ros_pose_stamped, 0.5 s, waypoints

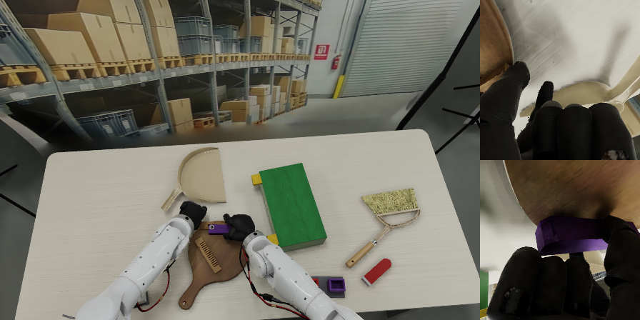R 524 82 27, 12 78 -61, -99 15 0, 38, tips 7 -112 206, 12 -162 200, -3 -123 128, 10 -123 116, 29 -121 107. L 565 194 34, -2 -20 -98, 99 -10 0, 28, tips -3 126 220, -4 160 203, -14 122 126, 0 125 114, 14 123 106. Camera 61 51 1369, 49 -2 -87, -7 -100 -1
right_pose: {position: {x: 0.5243, y: 0.0821, z: 0.0271}, orientation: {x: -0.584, y: 0.681, z: 0.287, w: 0.335}}
right_gripper: {position: 0.0384}
right_thumb: {thumb_x: 0.0073, thumb_y: -0.1117, thumb_z: 0.2061}
right_index: {index_x: 0.0118, index_y: -0.1624, index_z: 0.2000}
right_middle: {middle_x: -0.0033, middle_y: -0.1230, middle_z: 0.1278}
right_ring: {ring_x: 0.0098, ring_y: -0.1231, ring_z: 0.1163}
right_little: {little_x: 0.0293, little_y: -0.1209, little_z: 0.1072}
left_pose: {position: {x: 0.5647, y: 0.1937, z: 0.0339}, orientation: {x: 0.739, y: 0.665, z: -0.077, w: 0.070}}
left_gripper: {position: 0.0281}
left_thumb: {thumb_x: -0.0033, thumb_y: 0.1259, thumb_z: 0.2204}
left_index: {index_x: -0.0038, index_y: 0.1596, index_z: 0.2031}
left_middle: {middle_x: -0.0139, middle_y: 0.1224, middle_z: 0.1257}
left_ring: {ring_x: -0.0003, ring_y: 0.1250, ring_z: 0.1142}
left_little: {little_x: 0.0142, little_y: 0.1232, little_z: 0.1056}

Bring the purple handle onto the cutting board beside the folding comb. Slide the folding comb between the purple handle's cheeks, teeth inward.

right_pose: {position: {x: 0.5244, y: 0.0821, z: 0.0272}, orientation: {x: -0.584, y: 0.681, z: 0.286, w: 0.335}}
right_gripper: {position: 0.0378}
left_pose: {position: {x: 0.5638, y: 0.1810, z: 0.0333}, orientation: {x: 0.739, y: 0.666, z: -0.076, w: 0.068}}
left_gripper: {position: 0.0313}
left_thumb: {thumb_x: -0.0030, thumb_y: 0.1260, thumb_z: 0.2203}
left_index: {index_x: -0.0038, index_y: 0.1595, index_z: 0.2031}
